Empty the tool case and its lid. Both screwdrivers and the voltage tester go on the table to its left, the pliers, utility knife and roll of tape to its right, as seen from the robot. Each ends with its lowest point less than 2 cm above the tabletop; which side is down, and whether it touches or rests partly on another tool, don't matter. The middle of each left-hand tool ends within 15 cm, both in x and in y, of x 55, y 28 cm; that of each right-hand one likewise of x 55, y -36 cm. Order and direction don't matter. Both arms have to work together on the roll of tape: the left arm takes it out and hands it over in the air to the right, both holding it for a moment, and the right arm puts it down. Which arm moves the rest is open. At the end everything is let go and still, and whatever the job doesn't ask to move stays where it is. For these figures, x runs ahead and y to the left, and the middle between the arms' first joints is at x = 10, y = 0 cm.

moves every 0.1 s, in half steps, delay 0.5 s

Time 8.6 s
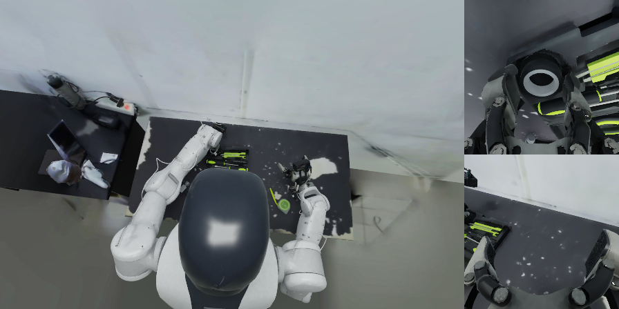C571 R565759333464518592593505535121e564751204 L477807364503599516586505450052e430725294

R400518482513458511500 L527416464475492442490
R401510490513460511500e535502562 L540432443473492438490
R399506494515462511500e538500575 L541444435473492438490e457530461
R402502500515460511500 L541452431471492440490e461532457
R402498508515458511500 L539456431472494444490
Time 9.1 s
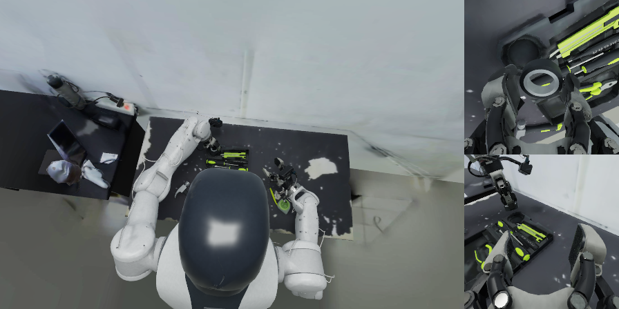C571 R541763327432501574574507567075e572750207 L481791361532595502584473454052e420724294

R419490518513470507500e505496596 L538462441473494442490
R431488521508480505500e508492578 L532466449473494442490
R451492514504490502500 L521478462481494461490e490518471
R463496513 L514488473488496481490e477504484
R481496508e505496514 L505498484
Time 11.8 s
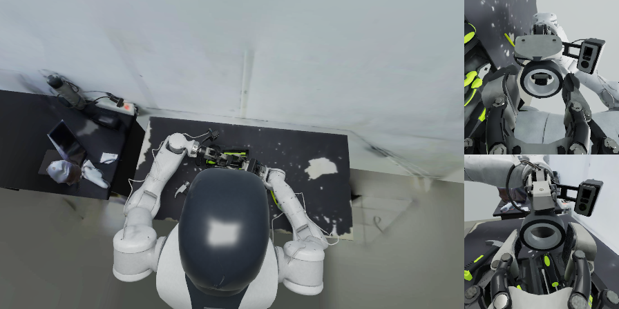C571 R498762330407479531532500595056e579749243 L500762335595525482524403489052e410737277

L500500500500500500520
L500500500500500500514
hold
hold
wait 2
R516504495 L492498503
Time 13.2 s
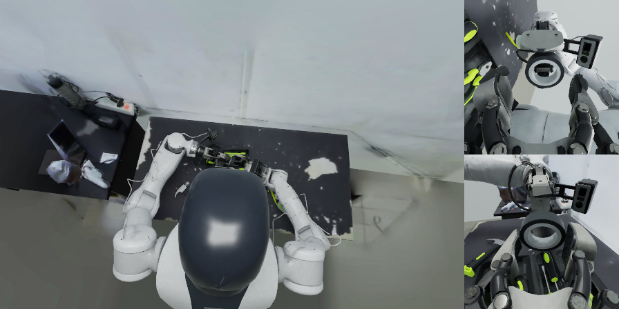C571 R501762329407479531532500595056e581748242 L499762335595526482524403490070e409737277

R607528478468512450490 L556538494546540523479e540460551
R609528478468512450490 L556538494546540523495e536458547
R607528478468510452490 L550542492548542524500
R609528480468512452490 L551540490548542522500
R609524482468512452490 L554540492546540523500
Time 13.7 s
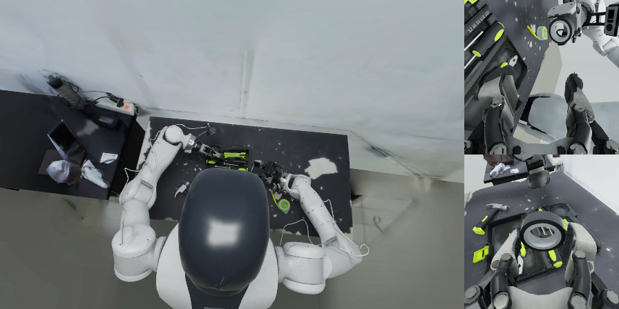C571 R524768324409511539540509591056e602734231 L492766338589539475530410468059e407729286

R609524482468512450490 L553542490546540523500
R607524484468512452490 L547544490546540521500e542476521
R605524484468512454490 L541548491546542521500e541478517
R595544489468512452490 L524550494546542525500
R581562490468512452490 L521544492544540523500
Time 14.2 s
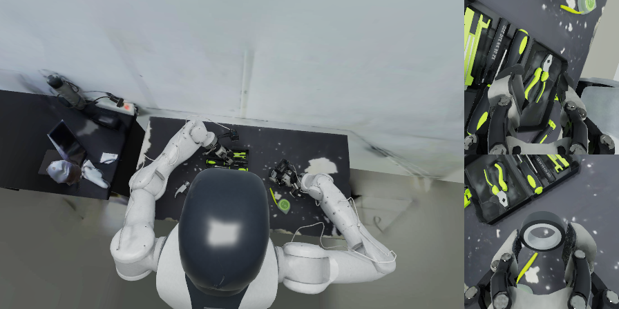C571 R553776318433565536557515580056e617712228 L505781336563572471525445420039e419721296

R544572495473512462490 L513536493535532517500
R518576501477510468490 L509532491525524512500
R500562502487504483490 L504526494513512507500
R494544502496502494490 L505520492
R502522500 L504512496
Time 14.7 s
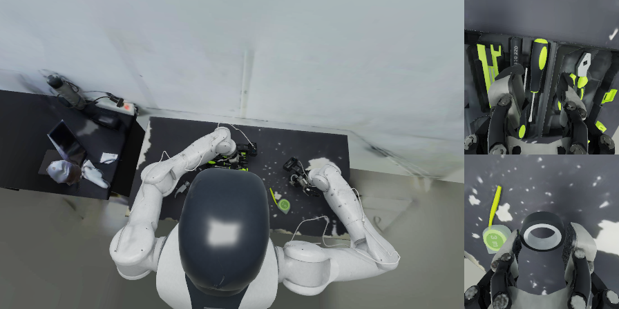C571 R579786315474595515571508569055e617710232 L513795336537592489500488401039e429717300

R500508498 L502506496
L502502496
L502502496
L502502496
L502502496
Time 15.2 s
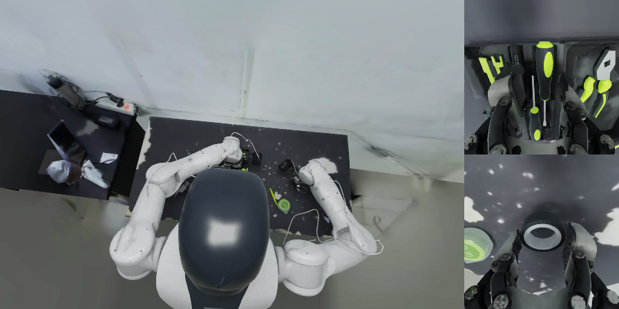C571 R582801315494600503576503565055e610722241 L514801336529596499486503401039e433718299

L502502496
L502502496
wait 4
R500504500 L500504498
R500510500 L500508496
R500512500 L500512496
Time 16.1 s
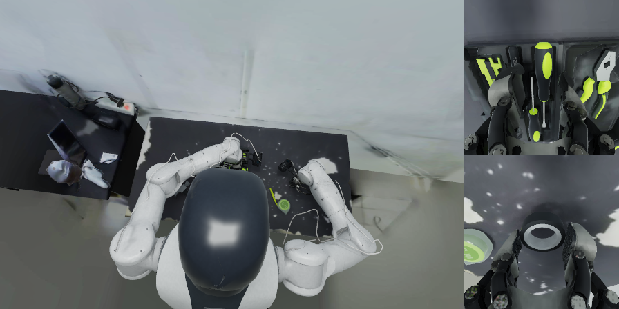C571 R582801315494600503577503564055e610723241 L514802335529596499486503401039e433718299

R500512498 L498512496
R500512498 L498512496
R500510498e505490510 L498508498
R498510498e505488510 L498508500
R502508500 L498510502
R502510500 L498512502
R500510500 L500512500
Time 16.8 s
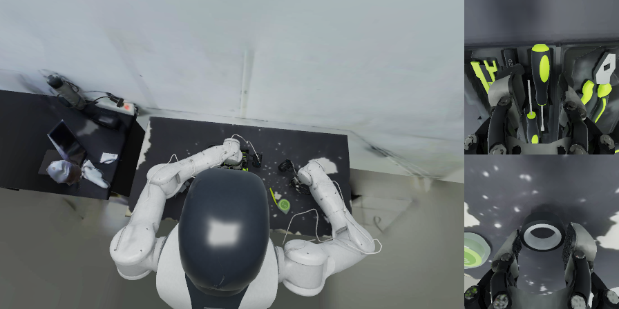C571 R582803316494600503577502564055e610723241 L515804334529596499486503401039e433719299

R500510498 L500512500
R500510498 L498512500
R500508498 L498508500
R498504498 L498508500
Re505490508 L500510500
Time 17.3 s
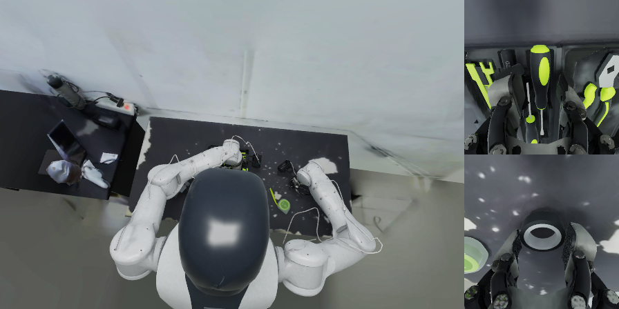C571 R582806315494600503577502564055e610722242 L514806334529596499486503401039e434719298

Re507488508 L498510500
R500500500 L500500500
R500500500 L500500500
hold
hold
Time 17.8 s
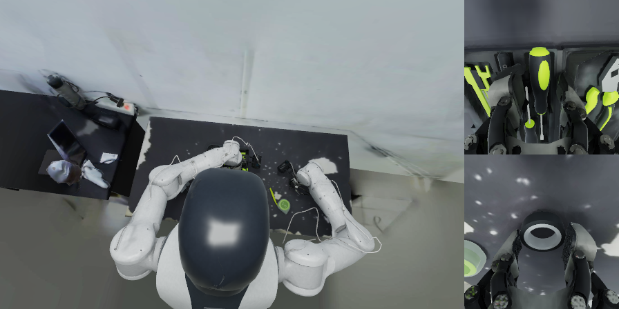C571 R582808315494600503577502564055e610723243 L514809334529596499486503401039e435720298

R500500500500500500515 L498500500500500500471
R500500500500500500515 L498500500500500500471
R500500500500500500512 L498502502500500500483
L498500502500500500487
L498500500500500500487
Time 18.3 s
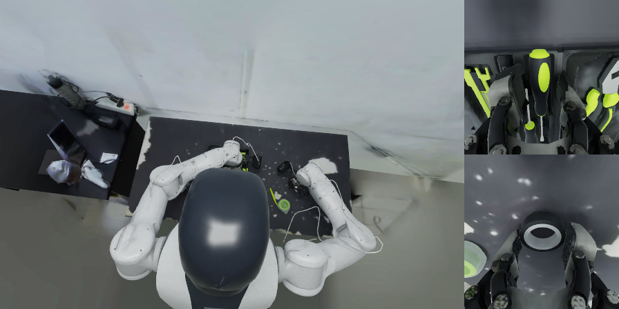C571 R582808315494600503576502564055e610721243 L515809334529596499486503401039e435720298

L498500500500500500487
hold
hold
hold
hold
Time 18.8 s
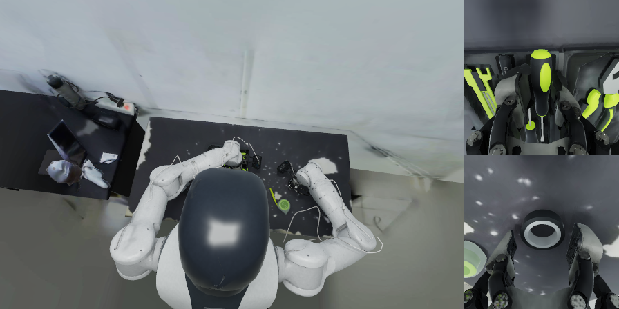C571 R582808315494600503576502564068e610721243 L515809334529596499486503401024e435720298

hold
R500490500 L500496504
R500482500 L500490504
R500470500 L502484504
R500462502 L505476508
R496452504 L507468510
R492446503 L507464508
R478444504502496502500 L490450505
R466444503502494502500 L474436506
R420458504504484504500e500494520 L429452512502490500490
R382472503504474506500e487508533 L392472510502482498490
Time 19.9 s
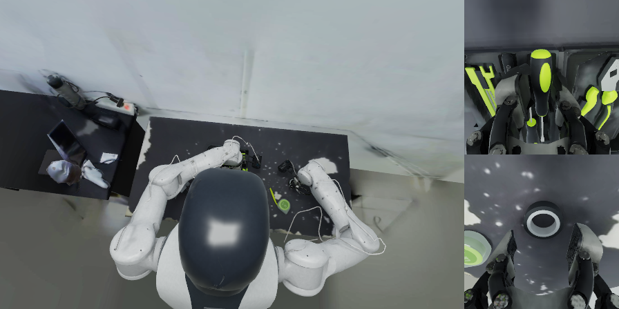C571 R582802315495600502577503564068e612719243 L515807334529596498485502401024e434719298

R359488499505468510500 L368492508502478500490
R360494501505468510500 L368496502500476500490e384506457
R361498497505470508500 L368498502500476500490e392502450
R359498499505470508500 L368498502500474498490
R359498497505468508500e450524560 L368498504500474500490
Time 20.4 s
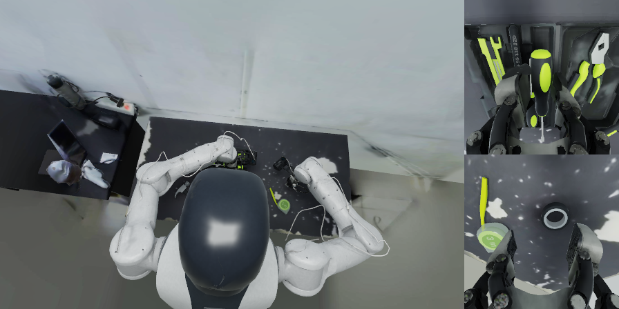C571 R571790315493600504572503570068e612717245 L504796335529596500490503401024e421716299

R359498499505468510500e447516564 L366498504500476500490
R364498500505468508500 L382514503500476500490
R364498500505468508500 L394532504500476500490e452500448
R377516497504472506500 L440544501500484500490e481516465
R394532498504476506500e435508547 L476550500500490500490
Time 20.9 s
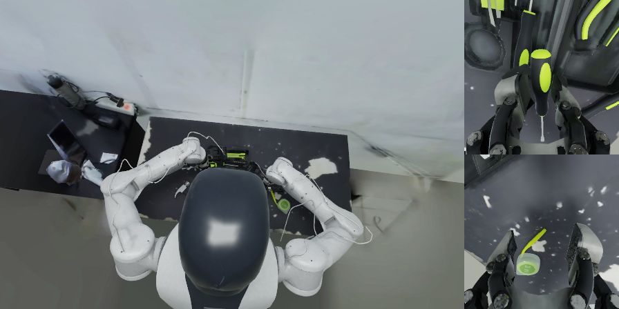C571 R536789313484599504550504587068e602726256 L469796336528596506512503401024e393715289

R438544497500486504500e462498531 L500528500
R480546500 L502508500
R500530500
R500510496
hold
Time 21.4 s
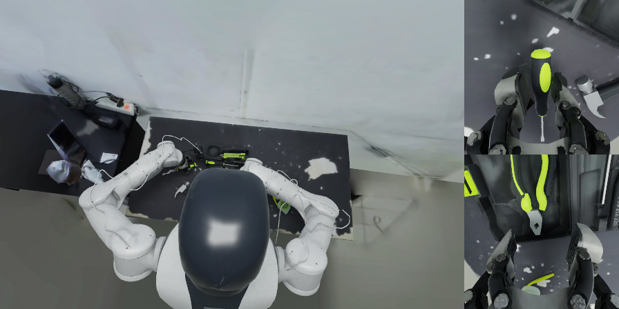C571 R503791312476597503525503597068e586731269 L445802337526596511530503405024e380713278

hold
hold
R498504498 L500504500
R496508496 L500508500
R496510494 L500512500
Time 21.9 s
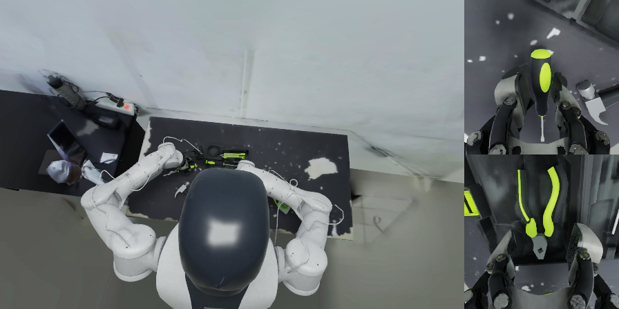C571 R498798312475597502521503598068e581732272 L445805337526596511531503405024e380715277

R498510494 L500514498
R498510496500502500500e501490510 L500516496
R498508496e503486514 L500512494
R502506500 L500510494
R502508502 L500510496
R502512500 L498512496
R500512500 L500512496
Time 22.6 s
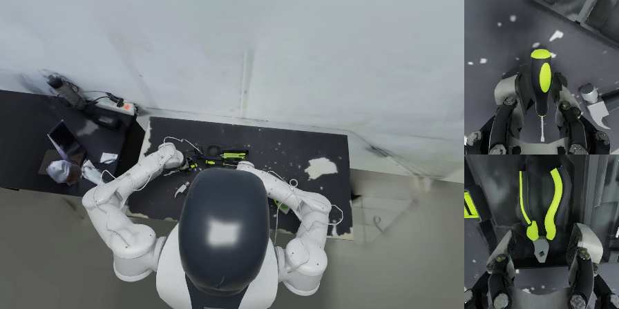C571 R497799312475597502521503598068e581732272 L445806338527596512531504405024e381715278

R500512498 L500512496
R498512498 L500510496
R500514498 L498510494
R500510496e499494508 L500510494
R500504498e501492508 L500508494
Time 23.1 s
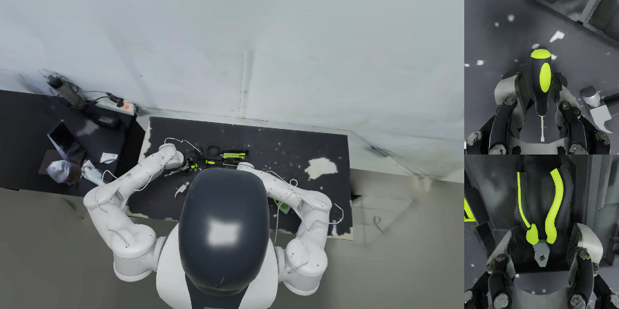C571 R497802312475597503522503598068e581731273 L445809338527596512531504405024e382716278

L500504496
R500500500500500498460 L500502496500500500515
R500500498500500498460 L500502496500500500515
R500500500500500500473 L500502498500500500511
R500500500500500500479
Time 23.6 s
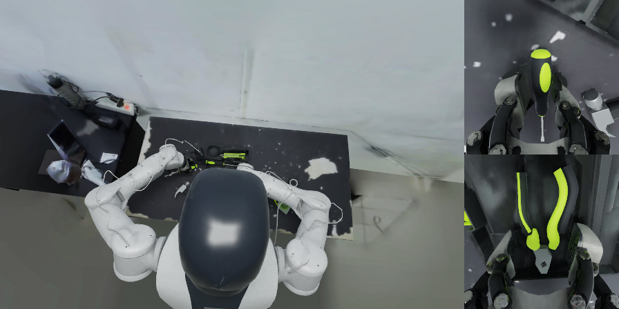C571 R497805311475597503522503598068e581731274 L445810338527596512531503405024e382717278

R500500500500500500479
R500500500500500500479
hold
hold
hold
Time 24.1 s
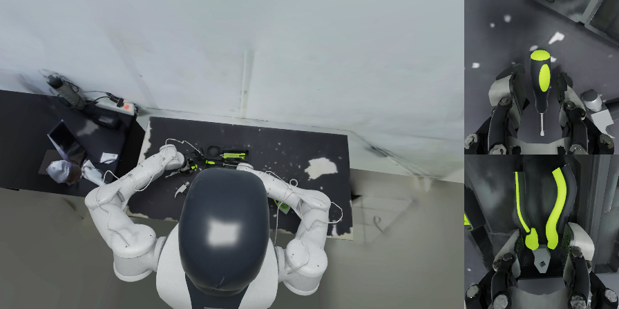C571 R497805311476597503522503598050e581730274 L446811338527596512531503405036e382717277

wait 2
R500494502 L498496498
R500490502 L498492498
R500484504 L500488500
R498478504 L502484502
R496468506 L502468504
R496462506 L502454506500504500500
R507444510 L513444511502512500500
R517430511 L525440512502518500500
R563444533502506502490e552456498 L547450516502522498500
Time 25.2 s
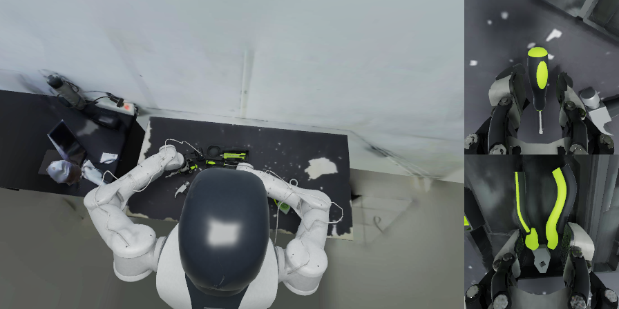C571 R497803311476597502521503598050e581729275 L445810336526596512531503405036e381716277

R602464548502512502490e571452483 L564462521502522498500
R633486556504516498490 L574478520502522500500
R626492552502514500490 L576490520502522500500
R630494552500516500490 L576496518500522500500e561520535
R633494558502518500490 L572498519500522500500e563516535
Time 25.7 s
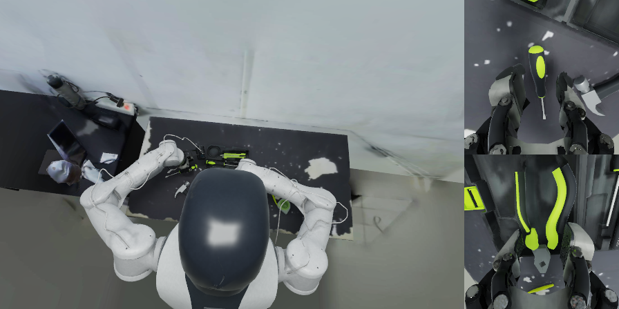C571 R499793312476597502522503598050e584726276 L447800336527596509524502403036e380713279

R633496556502518500490 L568502519500522498500
R631498554500518500490 L560506517500522500500
R610526548500518500490 L543516513500518500500
R589552541502518500490e495520490 L531524510502516500500
R547560516500510500490e488530495 L512524505500508500500
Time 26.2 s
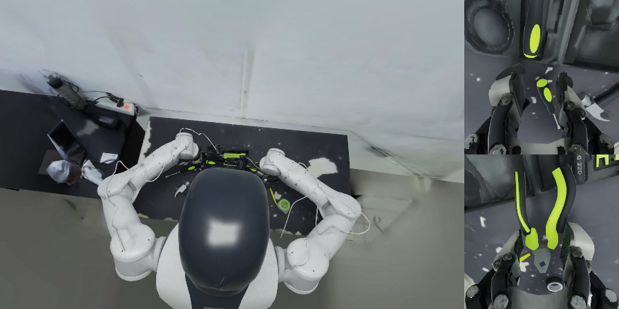C571 R532789325476597505533503594050e601716268 L466796340528596503502503400036e393716288

R514556503498506500490 L506518502e509488511
R496530500 L502510500e503486512
R498508500 L496500504
L498498504
L500498504
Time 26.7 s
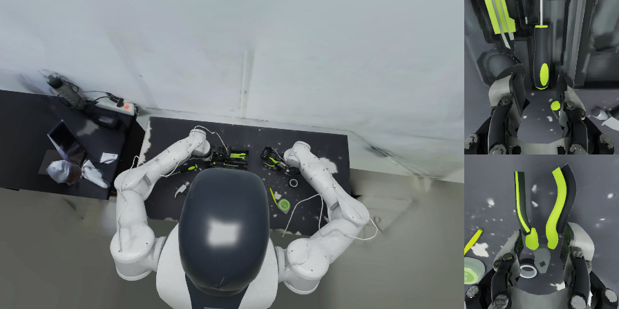C571 R559796337477597510547502588050e605715264 L477800343529596499485503401037e405718294

hold
L500496502
L502496502
L500496502
L500498502
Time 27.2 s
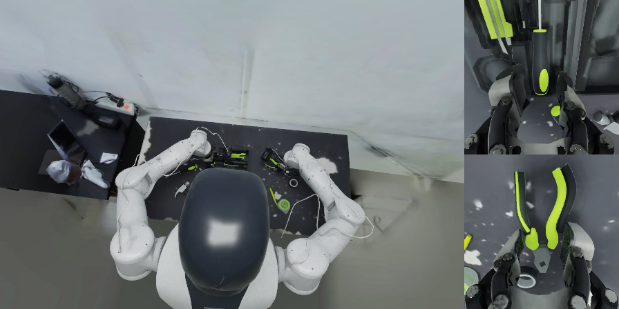C571 R560802337477597509548503588050e603717264 L478802343529596498485502401037e406717295

L500498502
L500496502
L500496502
L502498502
L502498504
L500496502
L502496502
L502496502
L500498502
L500498502
L500496502
L502496502
L502498502
L500498504
L500498504
L502496502
L504496502
L502496502
R500504500 L504500502
R500510500 L506504502
R500514498 L508508499502502500500
R500514496 L506510498
R500514496 L506510496e505486512
R500512498 L506508498e505480514
R502512498 L498504506
R500512498 L498506504
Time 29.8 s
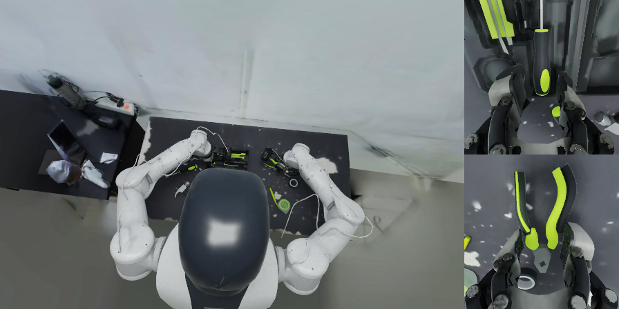C571 R560802338477597509548503588050e603718264 L478803343529596498485503401037e407717295

R500512496 L502508502
R500514496 L502510502
R502514498 L502512500e507490510
R502514498 L502512498e507488510
R500508498 L500504504
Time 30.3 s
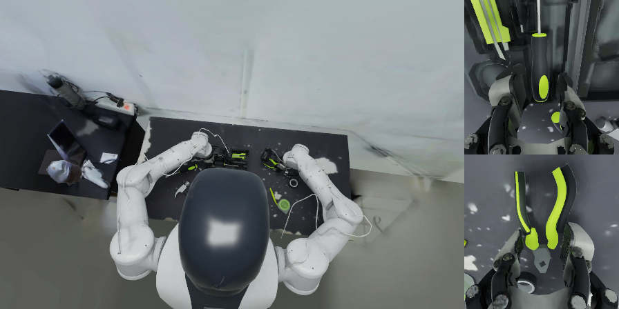C571 R560805338477597510548503588050e602719265 L479806343529596498484503401037e407715297

R500504496 L500504504
R500504496 L502506504
R500504498 L502506502
R500500500 L500500500
L500500500
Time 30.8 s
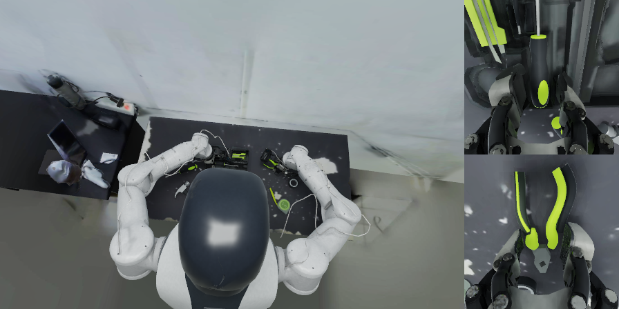C571 R560807338477597510548503588050e601720265 L479808343529596498484503401037e408715297

hold
hold
R500502500500500500515 L500500500500500500473
R500502498500500500515 L500500500500500500473
R500500498500500500512 L500500500500500500483
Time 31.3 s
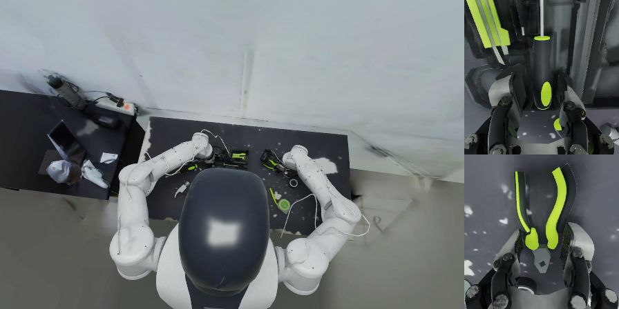C571 R560807338477597509548503588050e601720265 L479809343530596499484504401037e409715298

L500500500500500500488
L500500500500500500488
L500500500500500500488
hold
hold
hold
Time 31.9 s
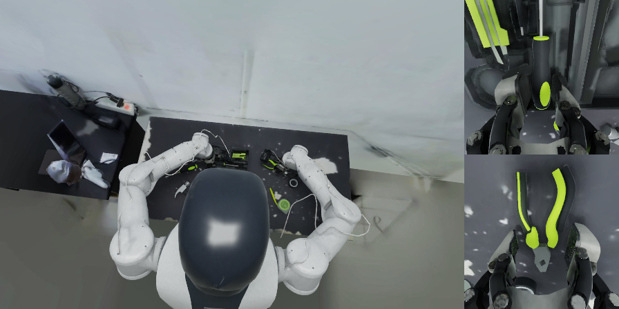C571 R560807338477597509548503588064e601720265 L479809344530596499484503401023e409715298

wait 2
R500484500 L502496500
R500466500 L502490502
R494438506 L502484504
R491420509502496500500 L504478506
R457424519502488502500 L507468508
R428436526502482502500 L507460508e491470513
R400464530502478502471 L487448509e475462510
R394486532502478500471 L465438515502500500490
